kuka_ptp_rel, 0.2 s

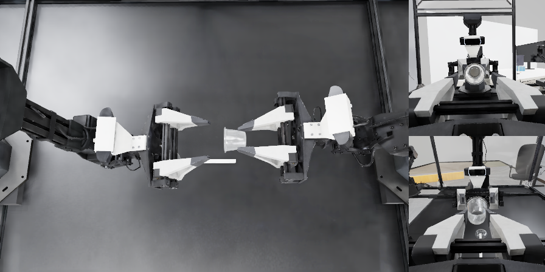R joints -1 -2 65 -1 -64 0, -2 -75 190, -1 100 2, 100 1 0, 30. L joints -1 30 44 0 -100 1, -2 -6 184, 0 -90 43, -100 0 -1, 57. Camera -173 -12 789, 29 1 -96, 0 -100 -1

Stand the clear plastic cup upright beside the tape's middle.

R: PTP_REL {A1 -0.01, A2 0.12, A3 0.02, A4 0.00, A5 -0.11, A6 0.00}
R: GRIP(27.6)
L: PTP_REL {A1 -0.01, A2 0.03, A3 -0.09, A4 -0.01, A5 0.04, A6 0.00}
L: GRIP(57.2)
